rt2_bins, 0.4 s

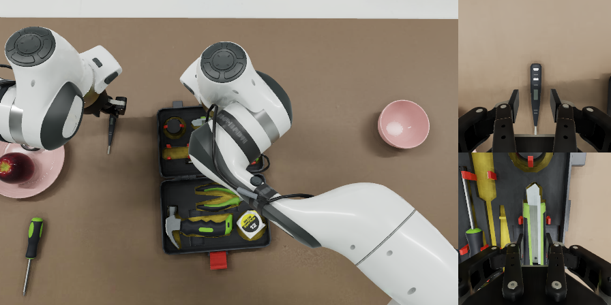R 654 2 40, -1 1 -100, 100 6 -1, 34. L 671 280 52, 0 0 -100, -7 -100 0, 42. Camera 439 7 869, 16 -2 -99, -1 -100 2

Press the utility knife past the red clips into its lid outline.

0 128 128 114 128 128 128 255 128 128 128 128 128 128 134
